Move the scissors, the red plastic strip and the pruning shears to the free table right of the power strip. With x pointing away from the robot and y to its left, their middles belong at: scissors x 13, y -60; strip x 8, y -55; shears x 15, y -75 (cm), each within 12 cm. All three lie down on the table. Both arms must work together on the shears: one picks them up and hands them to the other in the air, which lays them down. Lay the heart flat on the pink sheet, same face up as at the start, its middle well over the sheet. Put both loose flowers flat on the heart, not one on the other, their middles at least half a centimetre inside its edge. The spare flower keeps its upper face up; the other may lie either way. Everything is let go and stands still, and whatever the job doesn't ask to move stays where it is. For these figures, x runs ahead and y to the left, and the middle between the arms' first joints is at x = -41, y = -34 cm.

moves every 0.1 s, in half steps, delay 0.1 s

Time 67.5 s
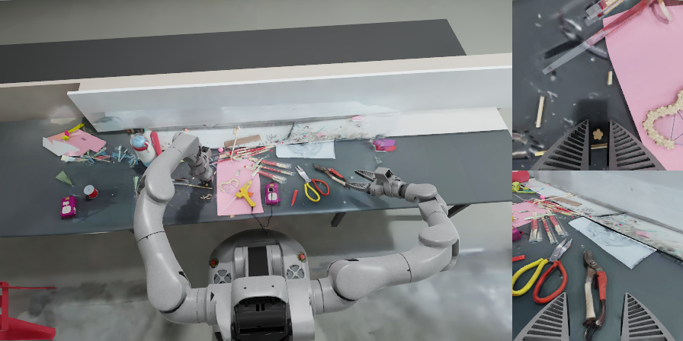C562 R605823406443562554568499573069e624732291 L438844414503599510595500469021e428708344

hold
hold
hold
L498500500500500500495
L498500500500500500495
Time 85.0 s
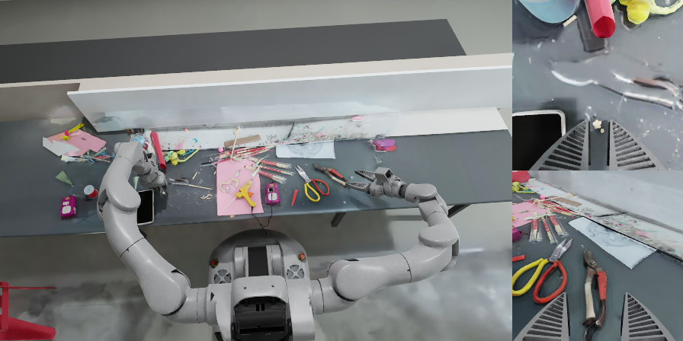C562 R605823406443562554568499573069e624732291 L385838403499599511599500510022e406703335

L496502500
L496502500
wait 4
L498510502
L496518502
L500516502
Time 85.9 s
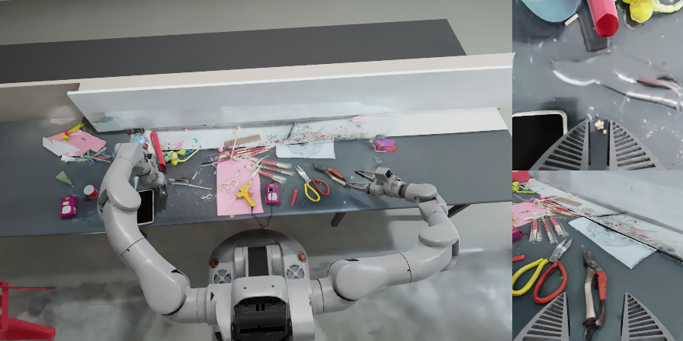C562 R605823406443562554568499573069e624732291 L384840403498599511599501510022e406704335

L502512502
L502510504
L502510504
L504510504
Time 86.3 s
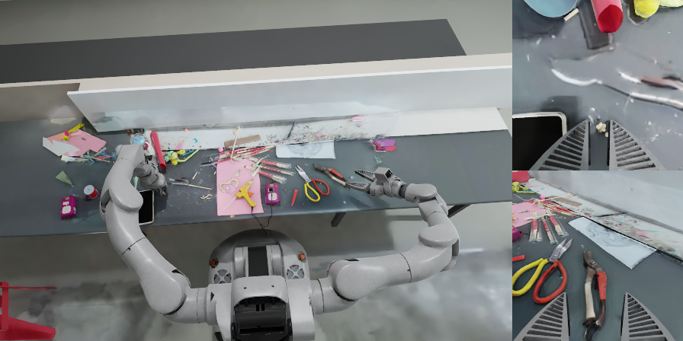C562 R605823406443562554568499573069e624732291 L384842403498599510599501510022e407706336

L504510504
L504506504
L504504504
L506504504
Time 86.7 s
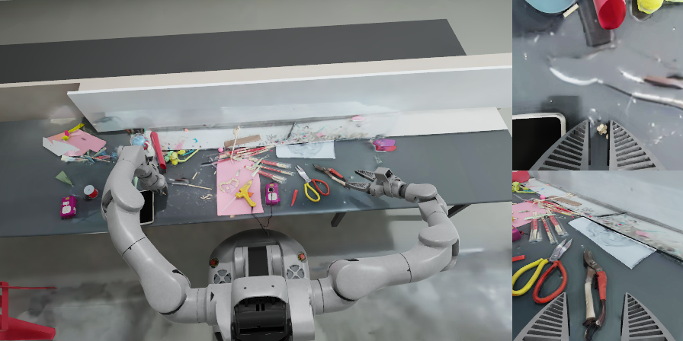C562 R605823406443562554568499573069e624732291 L384844403498599510599501510022e407707337

L506502504
L506500504
L506500504
L506500506
L506500506
L506500504
L506500504
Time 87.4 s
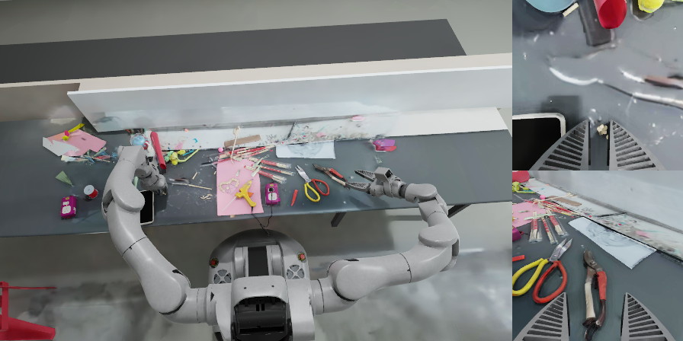C562 R605823406443562554568499573069e624732291 L384845403498599510599501510022e407708337

L506500504
L506500504
L506500506
L506500506
L506500504
L506500504
L506498506
L508494506
L508494506
L508496506
L508498506
L508498506
L508500506
L508500506
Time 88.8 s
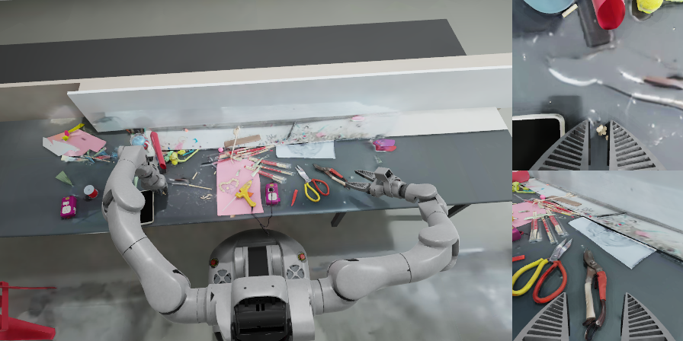C562 R605823406443562554568499573069e624732291 L384845403498599510599501510022e407708337

L506502502
L506500502
L506500502
L506500502
L506500502
L506500502
L506500502
L506500502
L506500502
L506500502
L506500502
L506500502
L506500502
L506502502
L506502502
L506502502500498498495
L506502502500498498495
L506502502500500498495
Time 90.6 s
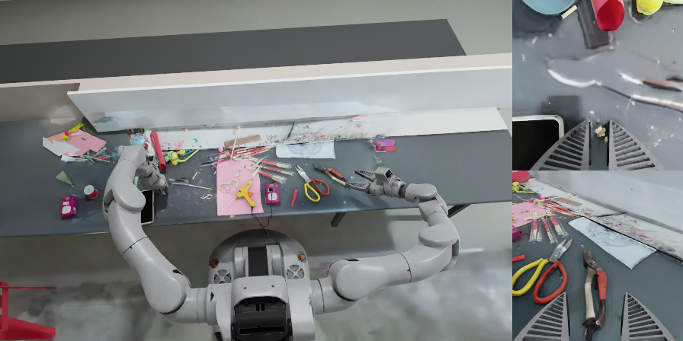C562 R605823406443562554568499573069e624732291 L384845404498599510599501510021e408708337

L502500500500500498495
L502500500500500500495
L502500500500500500495
L502500500500500500495
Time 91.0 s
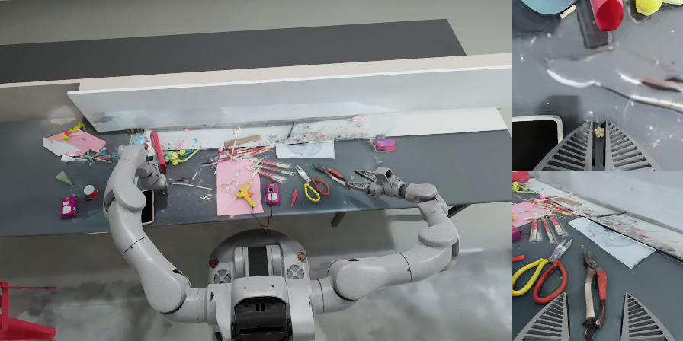C562 R605823406443562554568499573069e624732291 L384845404498599510599501511011e408708337

L502500500500500500495
L502500500500500500495
L502500500500500500495
L502484500500500500508
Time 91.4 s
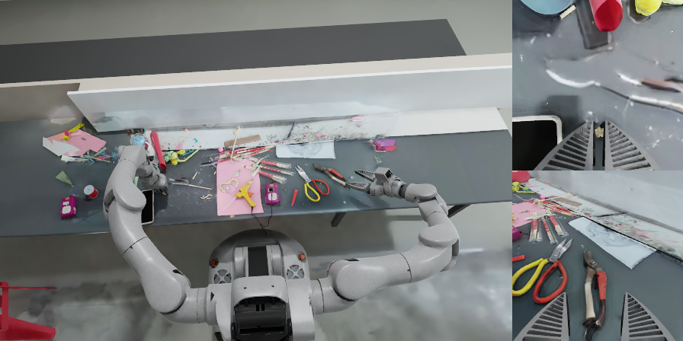C562 R605823406443562554568499573069e624732291 L384845404498599510599501511010e408708337

L502468500
L500458500
L498460498
L498474498
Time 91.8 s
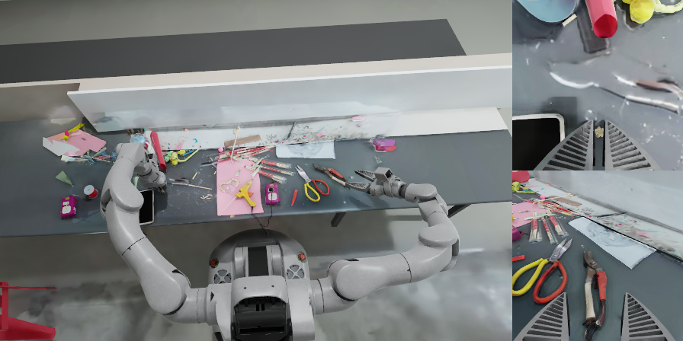C562 R605823406443562554568499573069e624732291 L385841404498599511599501510011e407705336

L500488498
L500496496
L500498496
L500498496
L500498496
hold
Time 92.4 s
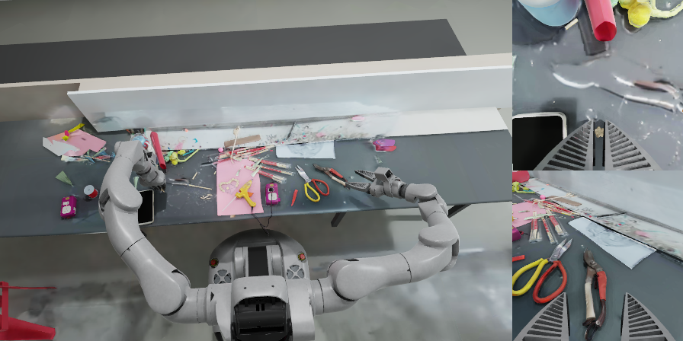C562 R605823406443562554568499573069e624732291 L385838404498599511599501511011e407703336

hold
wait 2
L520496501
L542492500
L564488505
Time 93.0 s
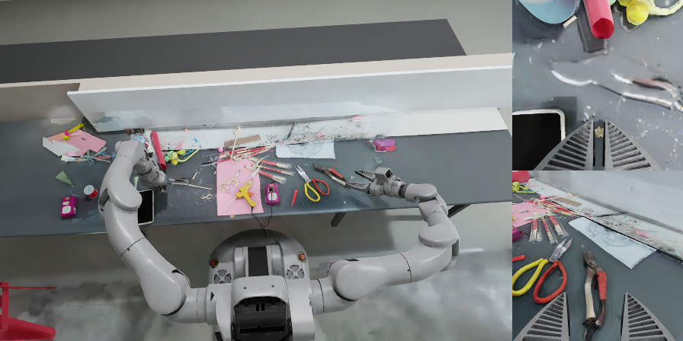C562 R605823406443562554568499573069e624732291 L387837403498600510599501511011e407702335

L572486512
L572486512
L574484512
L576484512502504498500
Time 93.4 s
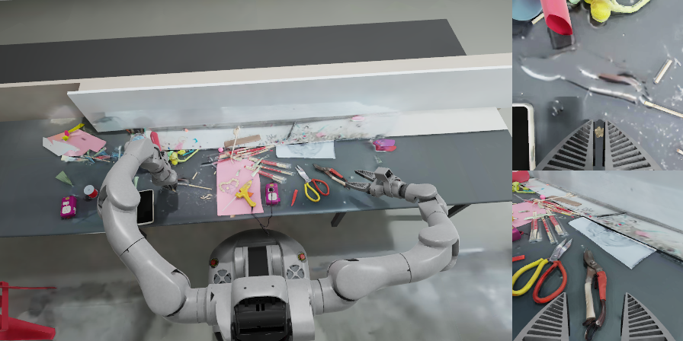C562 R605823406443562554568499573069e624732291 L400835403498600509599501511011e408698335

L576484512
L548490508
L550492508502508500500
L564494509502514500500
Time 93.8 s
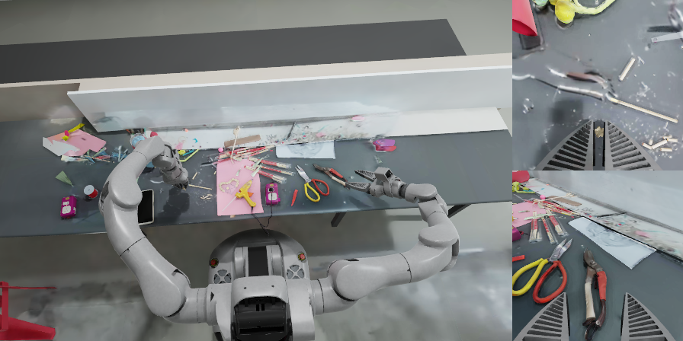C562 R605823406443562554568499573069e624732291 L412833404499600510600500509011e410695335

L580492510502516500500
L550494508502510500500
L550496508502516500500
L564498509502526500500
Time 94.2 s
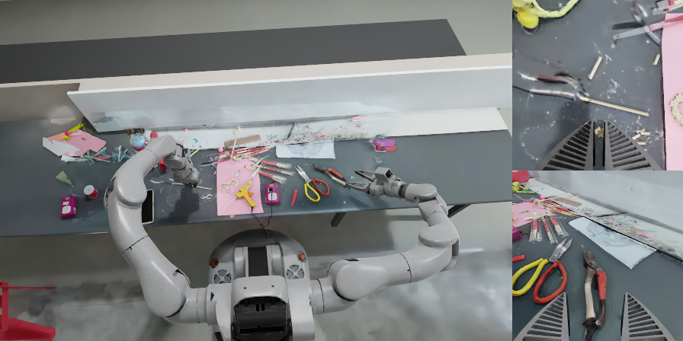C562 R605823406443562554568499573069e624732291 L423832405499599510600501500011e414693336

L566500505502526498500
L560504499500528500500
L564506501500534500500
L568506499498538500500
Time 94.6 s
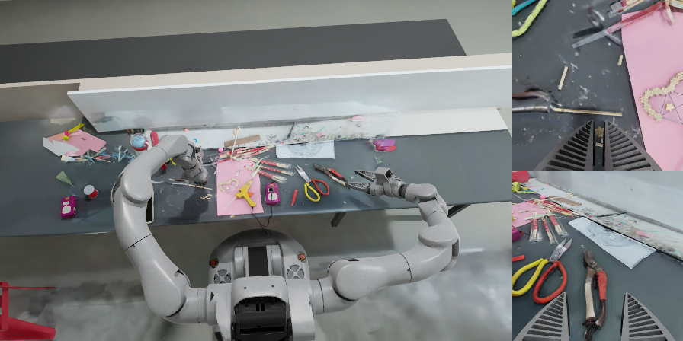C562 R605823406443562554568499573069e624732291 L435832406502599511598501481011e419693338

L560510497498540500500
L554510499500538500500
L554510499500538500500
L554508497498538500500
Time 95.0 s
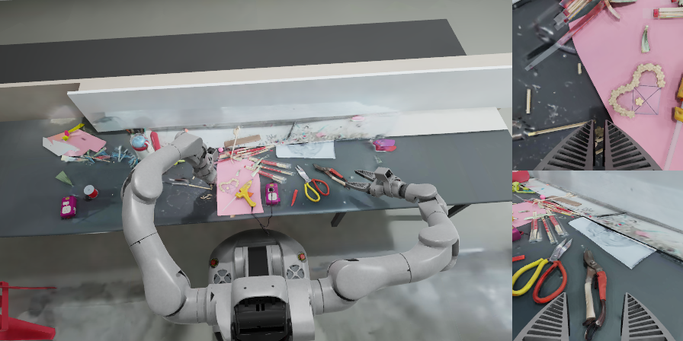C562 R605823406443562554568499573069e624732291 L446833406504599511589501455011e425693340

L554508497498538500500
L552510499500538498500
L556510503500540498500
L558508503500540498500e540504506
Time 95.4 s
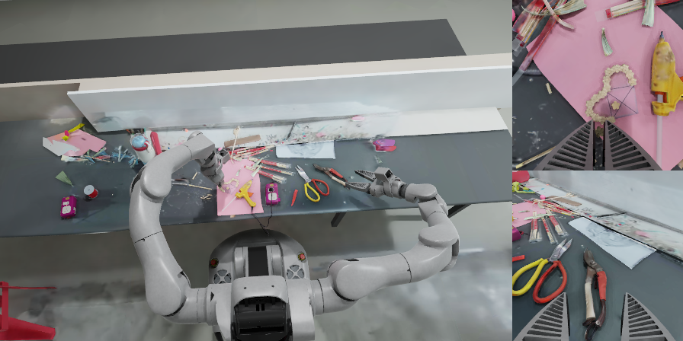C562 R605823406443562554568499573069e624732291 L455834405506599508574501433011e431694341

L558508503500538498500
L552508505500536500500
L552510505500534500500
L536524502500524500500
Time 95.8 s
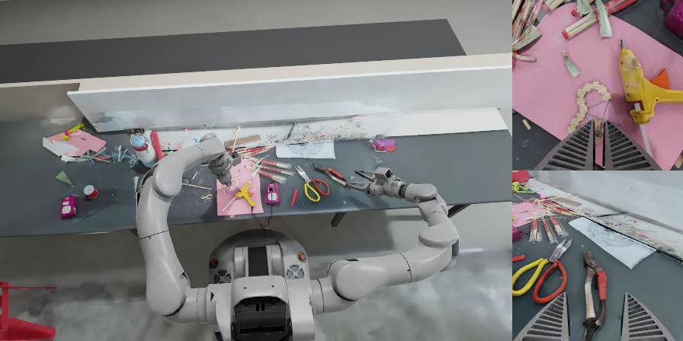C562 R605823406443562554568499573069e624732291 L465836405508599506555500416011e438695342

L524532499500514498500
L510532499500508498500
L506528500
L504522500
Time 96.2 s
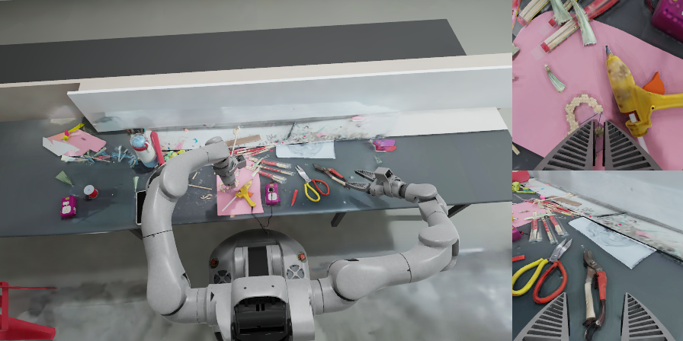C562 R605823406443562554568499573069e624732291 L469840405509599505547500412011e441698343

L504516500
L502510502502500500514
L500506502502500500508
L504502498
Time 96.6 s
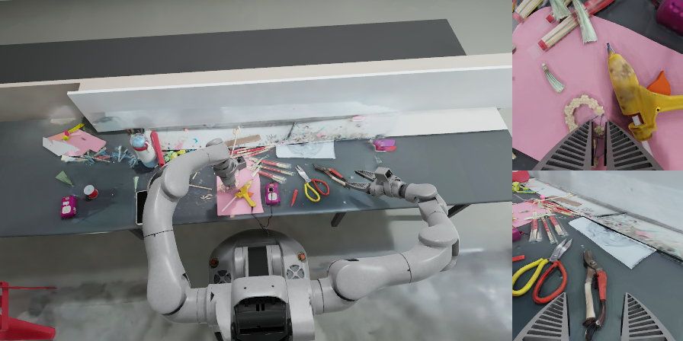C562 R605823406443562554568499573069e624732291 L469843405509599506547501412017e441700344

L506502498
L506502498
L506500500
L504484500
L504468500
L500442496500500500512
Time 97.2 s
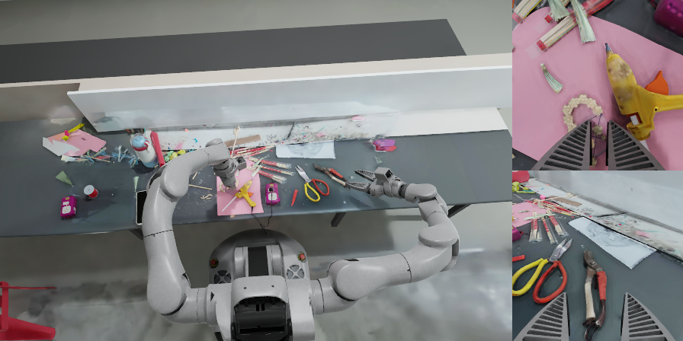C562 R605823406443562554568499573069e624732291 L469843405509599505547500412019e441699344

L495424490500500500512
L491418484500500500528
L487418481500500500523
L489436483500500500522
